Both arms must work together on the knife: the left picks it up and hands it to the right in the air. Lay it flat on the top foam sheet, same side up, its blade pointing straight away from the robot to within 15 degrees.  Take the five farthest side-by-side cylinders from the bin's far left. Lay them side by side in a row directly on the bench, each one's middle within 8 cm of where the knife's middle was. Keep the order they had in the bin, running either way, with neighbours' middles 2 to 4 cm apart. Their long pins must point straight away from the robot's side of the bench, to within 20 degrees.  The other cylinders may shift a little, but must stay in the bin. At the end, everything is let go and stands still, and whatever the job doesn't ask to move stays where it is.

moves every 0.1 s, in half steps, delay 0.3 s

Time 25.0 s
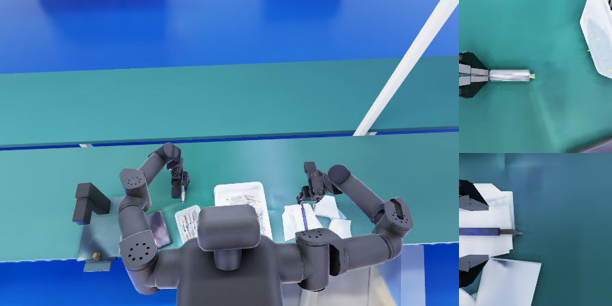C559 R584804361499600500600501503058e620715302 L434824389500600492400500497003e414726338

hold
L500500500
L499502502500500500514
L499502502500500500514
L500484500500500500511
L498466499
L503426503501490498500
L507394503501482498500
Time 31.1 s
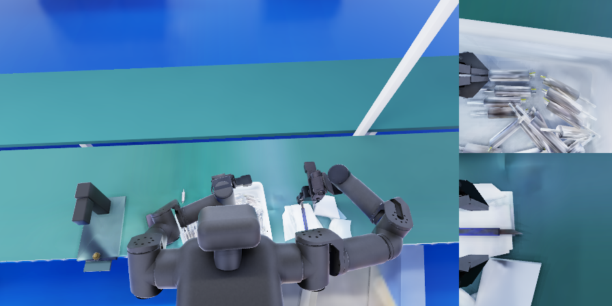C559 R584804361499600500600501503058e620715302 L492817374506600506520505402003e433755320

L421458524506574499498
L406480530500576500498
L393492537495570503498
L427494526496542505498
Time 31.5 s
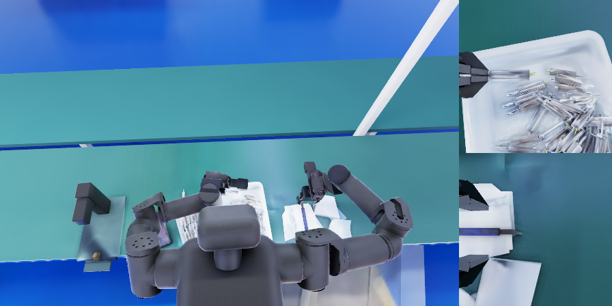C559 R584804361499600500600501503058e620715302 L484801376512598515474517405003e414746322

L428496529497542507498
L456500513495536503498
L426498528497540507498
L453500513496536505498
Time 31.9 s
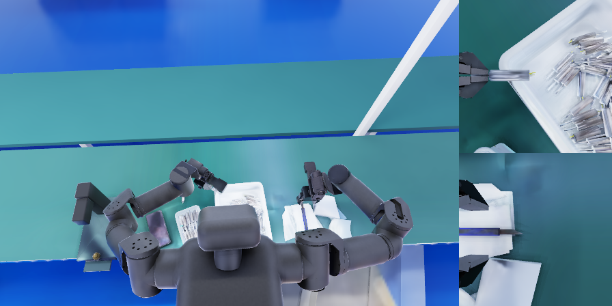C559 R584804361499600500600501503058e620715302 L469800380514599505437513424003e398737321

L429500527495540509498
L453500513495536506498
L434506524497544510498
L432518520497564510498
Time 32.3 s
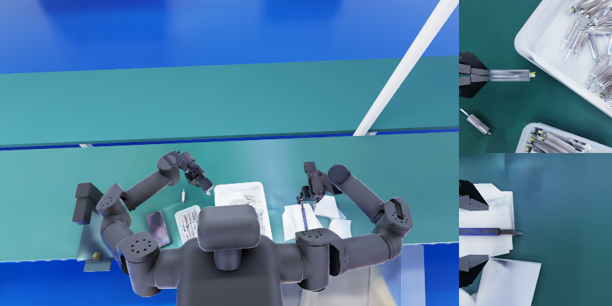C559 R584804361499600500600501503058e620715302 L458800384511599499420508441003e396731324

L442514520498542509498
L463538514498534506498
L472572509497544503498
L479592501496530505498
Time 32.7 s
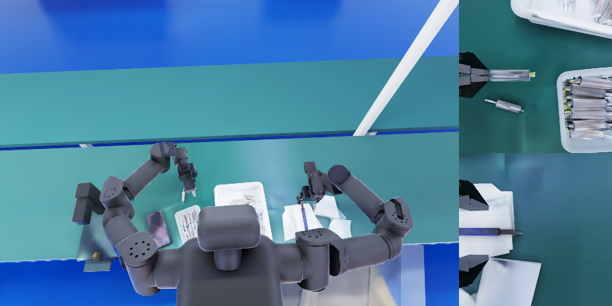C559 R584804361499600500600501503058e620715302 L445802388503600494403501475003e401726331

L489594501497512503498
L498572496
L498548493
L498522496
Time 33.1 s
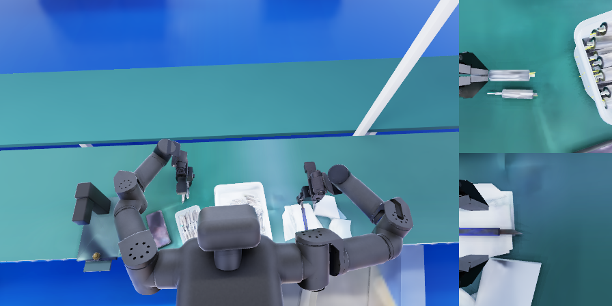C559 R584804361499600500600501503058e620715302 L442819390501600494400501496003e411726337

L499510494
L500502497
L500502497
L500502497
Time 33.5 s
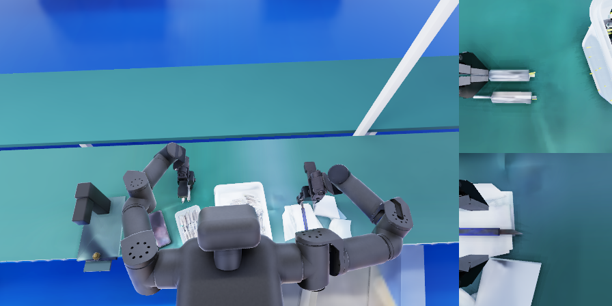C559 R584804361499600500600501503058e620715302 L441824390500600493400500496003e417728338

L500502497
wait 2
L500502500
L499504502
L499502502502500501514
L499500502502500501514
L499484502500500500511
L500466503
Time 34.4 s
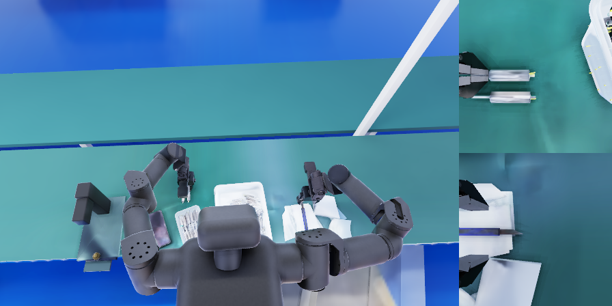C559 R584804361499600500600501503058e620715302 L441825390499600493400499497004e417728338

L505424504501492498500
L506392502501482498500
L525398495504462495500
L548416485503446493500
